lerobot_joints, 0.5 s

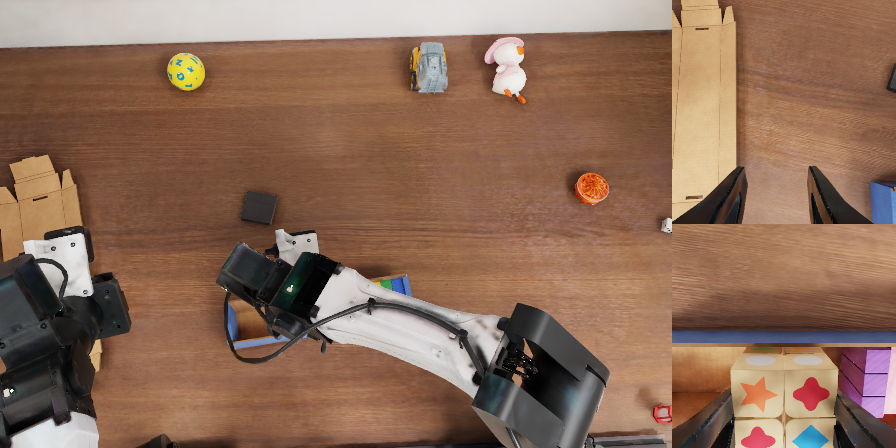R joints 59 110 80 -51 12 50, 231 66 79, 24 3 -97, 13 -99 0, 50. L joints 23 48 43 -45 8 9, 238 324 188, 63 12 -76, 19 -98 0, 36. Camera 33 30 896, 37 -1 -93, -3 -100 0
{"right_j1.pos": 59.4, "right_j2.pos": 110.2, "right_j3.pos": 80.0, "right_j4.pos": -51.2, "right_j5.pos": 12.2, "right_j6.pos": 50.5, "right_grip.pos": 50, "left_j1.pos": 22.8, "left_j2.pos": 48.3, "left_j3.pos": 42.9, "left_j4.pos": -44.8, "left_j5.pos": 7.9, "left_j6.pos": 9.5, "left_grip.pos": 36}

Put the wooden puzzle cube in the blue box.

{"right_j1.pos": 59.4, "right_j2.pos": 112.1, "right_j3.pos": 77.4, "right_j4.pos": -47.7, "right_j5.pos": 12.5, "right_j6.pos": 50.4, "right_grip.pos": 45, "left_j1.pos": 22.8, "left_j2.pos": 48.3, "left_j3.pos": 42.9, "left_j4.pos": -44.8, "left_j5.pos": 7.9, "left_j6.pos": 9.5, "left_grip.pos": 36}
